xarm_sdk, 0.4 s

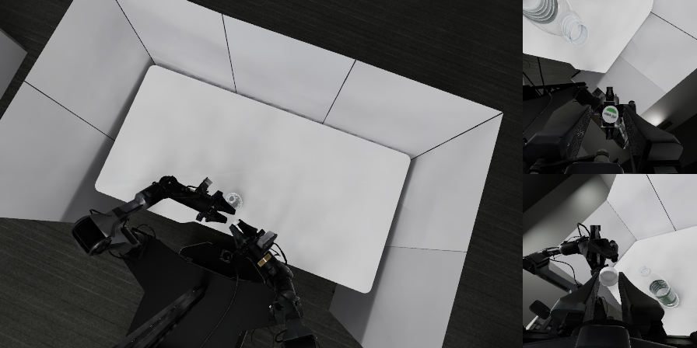R 195 -46 266, 45 90 -2, 65 -34 -69, 30. L 217 -1 263, -4 -93 -37, 61 -32 72, 50. Camera 193 -133 1446, 16 7 -98, 37 -93 0
right.set_servo_cartesian([194.8, -45.8, 265.9, -91.7, -46.7, -25.2])
right.set_gripper_position(255)
left.set_servo_cartesian([216.7, -0.8, 262.6, 117.3, 35.6, 14.2])
left.set_gripper_position(427)

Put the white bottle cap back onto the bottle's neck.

right.set_servo_cartesian([202.2, -30.7, 263.3, -91.5, -46.6, -25.5])
right.set_gripper_position(166)
left.set_servo_cartesian([216.6, -0.8, 262.9, 117.2, 35.6, 14.1])
left.set_gripper_position(431)
